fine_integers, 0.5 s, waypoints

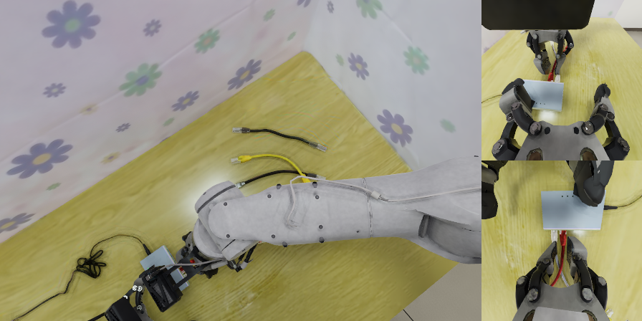R 414 20 27, 0 47 -88, 100 -4 -2, 18. L 386 72 50, 4 -97 -23, -100 -4 1, 120. Camera 364 -76 758, 21 -16 -96, -63 -78 -1
41389,1973,2727,-19840,-19023,-4728,1789,38638,7205,5004,14225,-13452,11049,11984

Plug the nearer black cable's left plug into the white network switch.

43294,-2709,6021,-20350,-18607,-4914,1859,37774,7756,3336,14531,-13721,10621,12020
